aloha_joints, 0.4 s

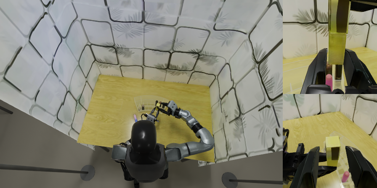R joints -46 -86 44 -15 77 -5 33, 305 -98 221, 47 84 -27, 87 -49 -3, 37. L joints -24 5 -43 2 -4 -8 19, 312 -80 158, 86 -49 18, -49 -87 -1, 21. Camera -109 9 1177, 47 2 -88, 1 -100 -2
[-0.423, 0.085, -0.759, 0.030, -0.075, -0.133, 0.337, 0.25, -0.801, -1.503, 0.767, -0.255, 1.340, -0.079, 0.573, 0.45]

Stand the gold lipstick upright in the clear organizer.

[-0.423, 0.085, -0.759, 0.030, -0.075, -0.133, 0.337, 0.16, -0.860, -1.420, 0.790, -0.242, 1.289, -0.009, 0.522, 0.44]
